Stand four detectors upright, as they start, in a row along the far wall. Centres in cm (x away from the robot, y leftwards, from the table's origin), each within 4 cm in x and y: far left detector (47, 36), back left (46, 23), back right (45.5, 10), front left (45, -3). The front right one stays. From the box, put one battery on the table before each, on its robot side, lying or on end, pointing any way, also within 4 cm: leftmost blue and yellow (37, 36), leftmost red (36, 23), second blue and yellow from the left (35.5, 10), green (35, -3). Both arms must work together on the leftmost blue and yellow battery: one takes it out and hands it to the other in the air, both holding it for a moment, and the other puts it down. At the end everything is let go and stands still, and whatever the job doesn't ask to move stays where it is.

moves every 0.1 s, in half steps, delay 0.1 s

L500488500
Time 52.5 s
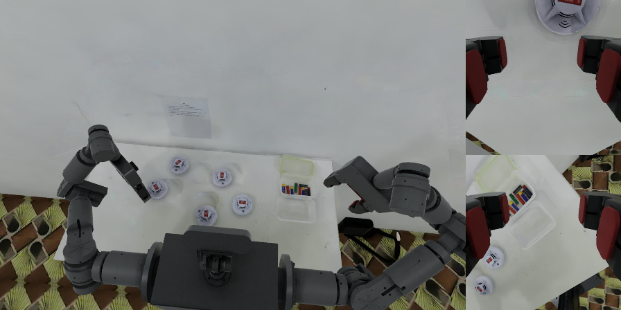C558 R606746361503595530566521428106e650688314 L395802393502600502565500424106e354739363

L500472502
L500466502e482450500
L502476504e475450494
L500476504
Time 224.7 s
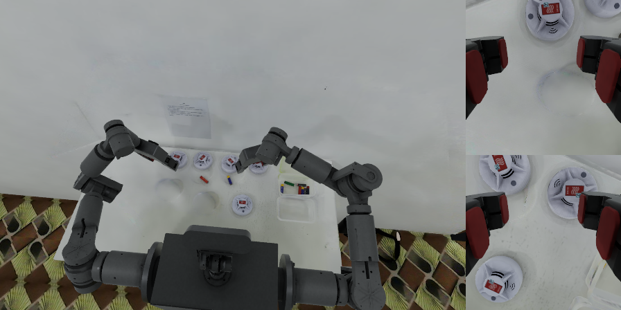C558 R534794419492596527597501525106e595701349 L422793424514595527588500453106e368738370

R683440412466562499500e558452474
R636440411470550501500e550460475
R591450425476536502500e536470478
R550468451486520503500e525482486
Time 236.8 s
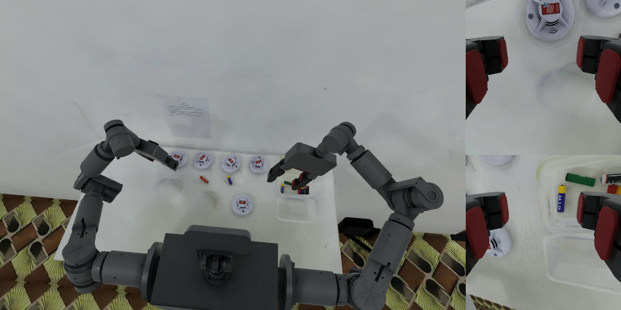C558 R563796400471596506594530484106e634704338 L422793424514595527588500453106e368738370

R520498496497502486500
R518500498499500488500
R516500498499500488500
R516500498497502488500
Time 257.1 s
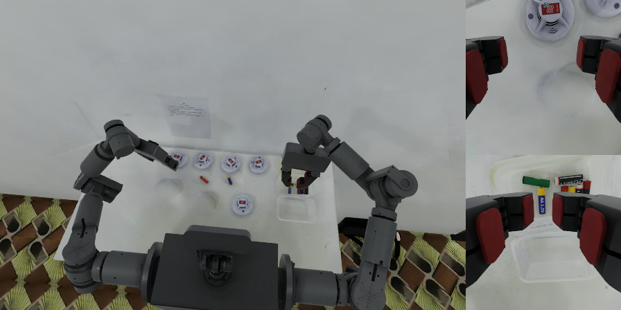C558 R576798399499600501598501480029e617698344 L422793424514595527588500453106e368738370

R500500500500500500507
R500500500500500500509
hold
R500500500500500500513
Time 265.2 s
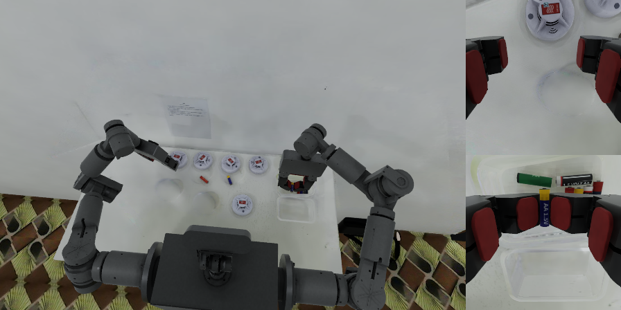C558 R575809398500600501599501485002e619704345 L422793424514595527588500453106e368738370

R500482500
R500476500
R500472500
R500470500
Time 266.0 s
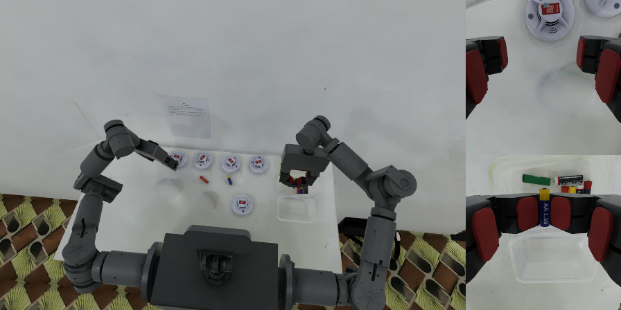C558 R575799398500600501599501485002e617699344 L422793424514595527588500453106e368738370

R500484500
R500494500
hold
hold
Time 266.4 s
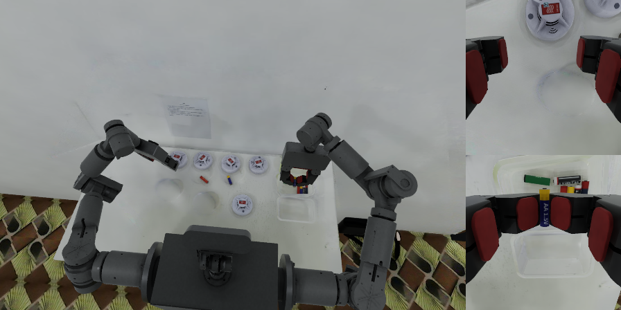C558 R575796398500600501599501486002e616698344 L422793424514595527588500453106e368738370

R462506504501498508500e502506502
R368514510505492530500e503522508
R260504511509486557500e507538511
R195468501509486573500e509550513
R194422489505490578500e503552514
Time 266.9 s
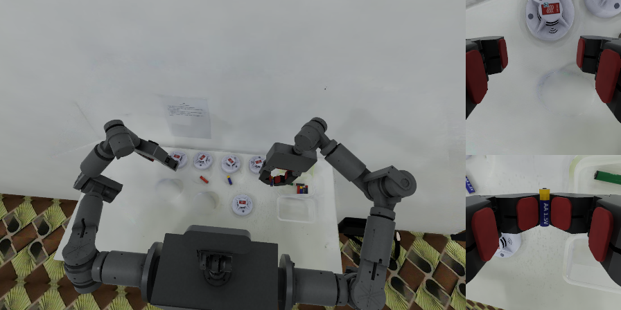C558 R541796400472596504596528493002e617703346 L422793424514595527588500453106e368738370

R249400482502494568500e503546510
R344420485500498546500e505530506
R441464494500500518500e502514502
R490494499
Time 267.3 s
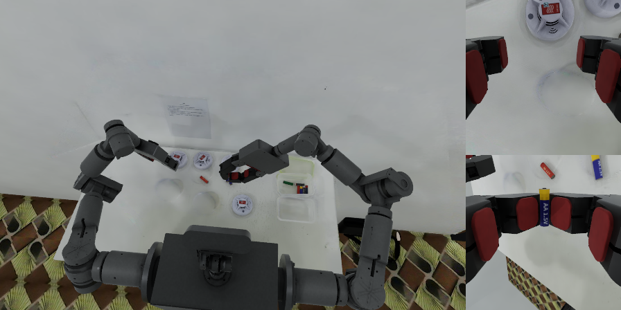C558 R497779396436577503576564498002e617710348 L422793424514595527588500453106e368738370

hold
hold
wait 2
L508502497500504498500e500502500
L531502493499514494500e502506500
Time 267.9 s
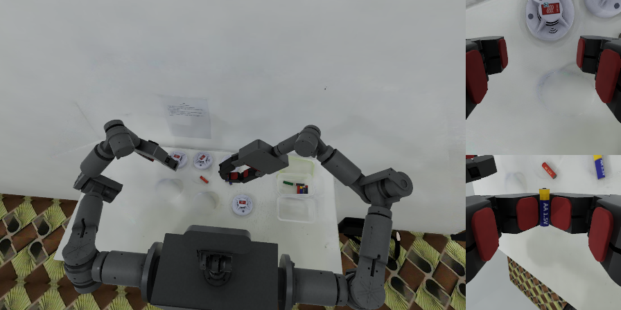C558 R497780396436576503576565497002e617711348 L423793424514595527588500453106e368738370

L559502484499528490500e506508499
L586498474499540486500e508512499
L607494466500550482500e512516501
L623486458504556478500e512520499
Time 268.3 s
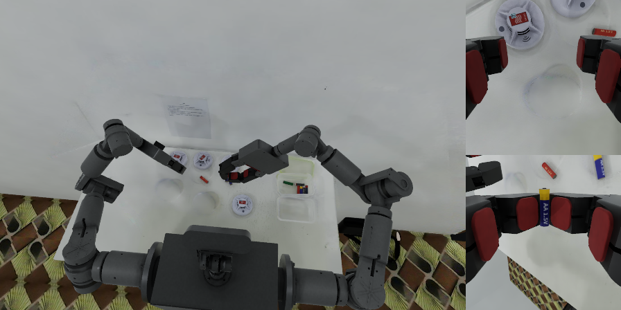C558 R497780396436576503576565497002e617711348 L436793420527593523575494434106e369740369

L630474449508560475500e512522499
L631462445511560471500e514524497
L629452444515558466500e514526497
L619442444517554466500e512524495
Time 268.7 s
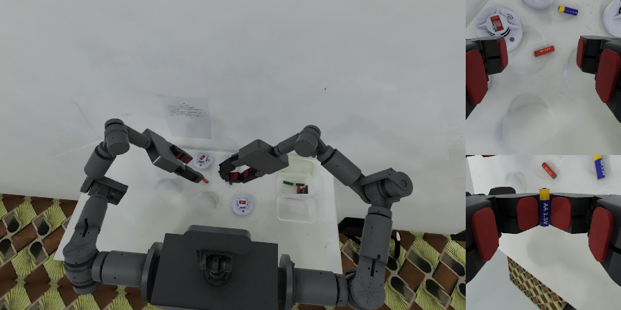C558 R497780396436576503576565497002e617711348 L459788412549586513544489411106e372744369

L606438448517548468500e514520497
L590438453517540470500e514518497
L571444461516532474500e510516497
L549454471512524481500e508510497
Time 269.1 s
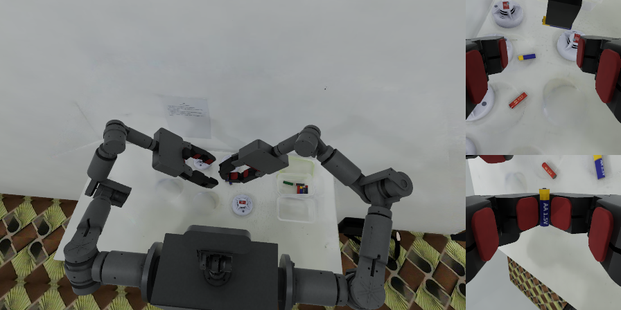C558 R497780396436576503576565497002e617711348 L483774400571570501505496400106e374749368

L529472483507514487500e504506500
L511490493501506494500e502504500
hold
hold
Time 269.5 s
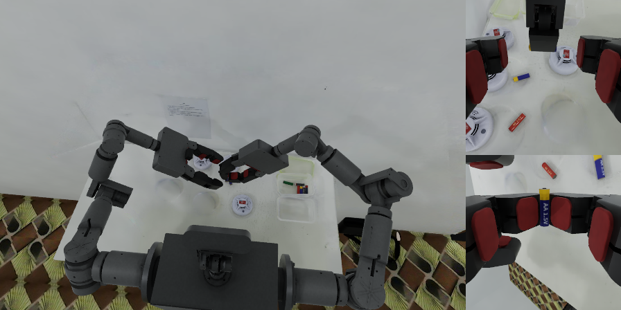C558 R497780396436576503576565497002e617711348 L489770397576564497495501400106e375750368

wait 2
L508506499
L514510501
L516512500
L514512499500498502500
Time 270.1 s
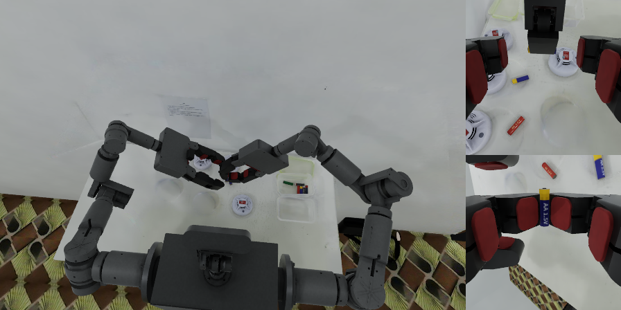C558 R497780396436576503576565497002e617711348 L491770397577564496495500400106e376751368

L510510499
L510508501
L510508501
L510508499
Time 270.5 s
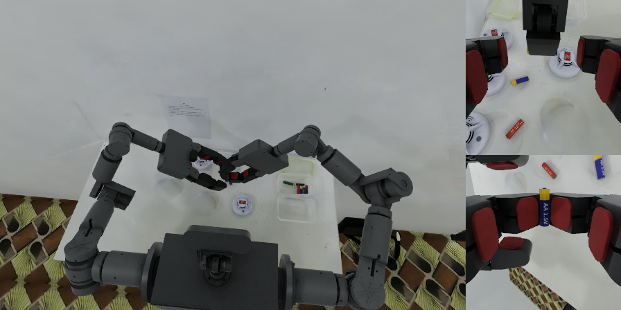C558 R497780396436576503576565497002e617711348 L493772397576565497496500400106e378752368

L508508499
L508508499
L508506501
L506506501
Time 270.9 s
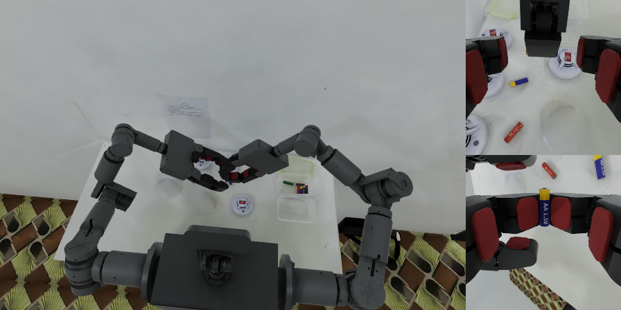C558 R497780396436576503576565497002e617711348 L495774397576565497496500400106e379753368

L506504499
L506504499
L504504500
L504504500
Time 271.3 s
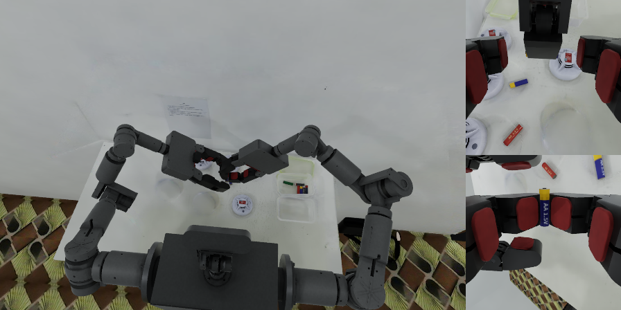C558 R497780396436576503576565497002e617711348 L496775397576565497496500400106e379754368

L504504500
L504504500
L504502502
L504502502
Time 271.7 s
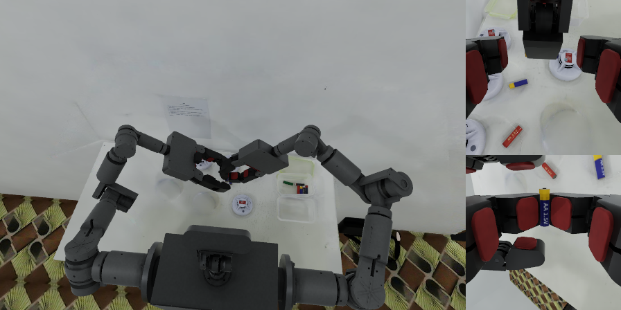C558 R497780396436576503576565497002e617711348 L497776397576565497496500400106e380754367

L504502500
L504504500
L504504500
L502504500
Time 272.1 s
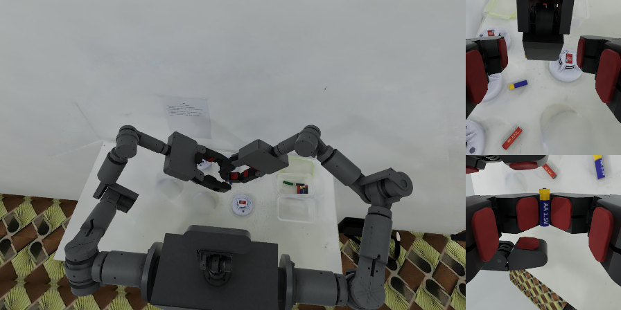C558 R497780396436576503576565497002e617711348 L497776397576565497496500400106e380755367

L504504500
L504502500
hold
hold
